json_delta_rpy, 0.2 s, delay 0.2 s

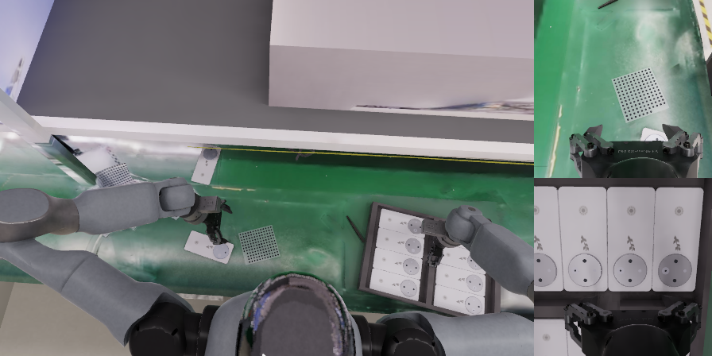R 306 -497 20, 0 -4 -100, 98 -18 0, 102. L 311 166 119, 1 -41 -91, -100 0 -1, 94. Camera 15 35 1279, 38 2 -92, 6 -100 1

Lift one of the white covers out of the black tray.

{"right": {"position": {"x": -0.4, "y": -0.2, "z": -3.5}}, "left": {"grip": 0.93}}
